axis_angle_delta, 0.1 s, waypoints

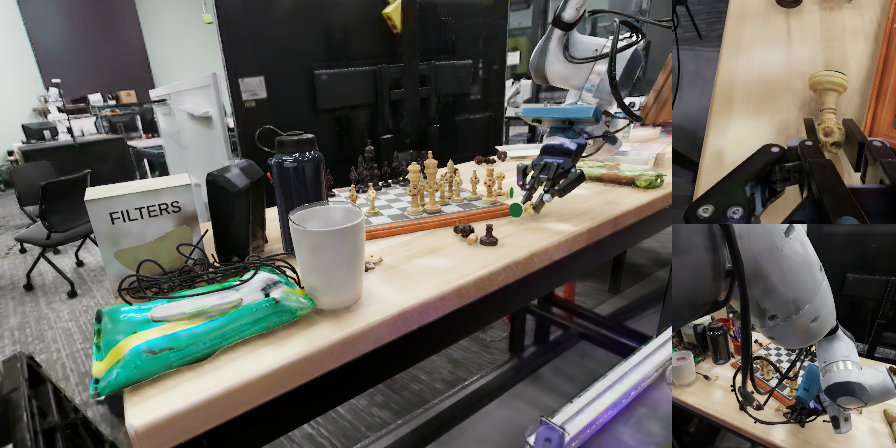R 353 -120 28, -2 71 -70, 100 3 0, 25. Camera -68 576 266, 82 -47 -32, -52 -85 -8

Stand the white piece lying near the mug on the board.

position: -0.4 -0.1 3.6; rotation: -0.74 -0.12 0.67 0.8; gripper: 0.0
